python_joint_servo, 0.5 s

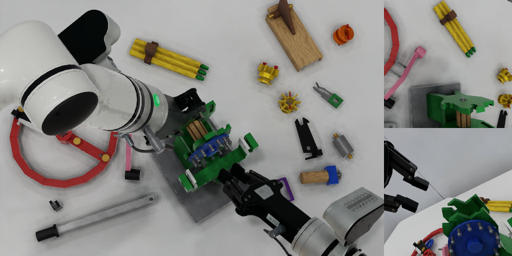R joints -5 108 -147 -81 47 -17 11, 319 -13 96, 72 62 -31, 33 -71 -62, 22. L joints -70 -74 141 85 -92 -58 -82, 379 50 198, 14 -34 -93, 40 -84 37, 28. Camera 165 64 935, 27 -3 -96, -11 -99 0
right.servo_j([-0.079, 1.890, -2.573, -1.412, 0.822, -0.295, 0.194])
right.gripper.move(0.022)
left.servo_j([-1.217, -1.289, 2.463, 1.478, -1.598, -1.018, -1.439])
left.gripper.move(0.028)

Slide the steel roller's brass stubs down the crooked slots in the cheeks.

right.servo_j([0.008, 1.795, -2.004, -1.903, 0.658, 0.970, 0.272])
right.gripper.move(0.034)
left.servo_j([-1.217, -1.288, 2.464, 1.481, -1.599, -1.018, -1.441])
left.gripper.move(0.027)
